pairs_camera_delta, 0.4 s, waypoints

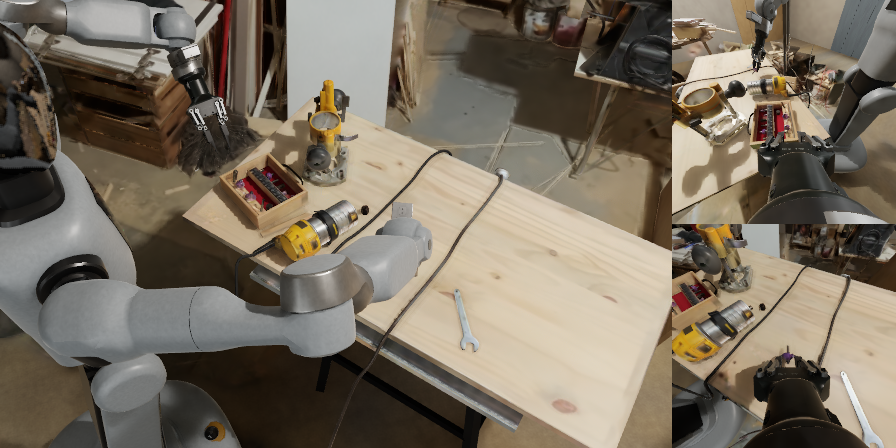R 133 87 1422, 6 18 98, 99 8 -8, 28. L -279 -189 1556, 37 92 15, -85 40 -34, 31. Camera 1185, 0 -65 -76

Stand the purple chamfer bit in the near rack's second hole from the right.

R: position x=-41 y=-69 z=-42 rotation rx=+0.5 ry=-9.5 rz=-32.4 grip=-28 | L: position x=+0 y=+0 z=+0 rotation rx=+0.1 ry=+0.1 rz=+0.0 grip=+1
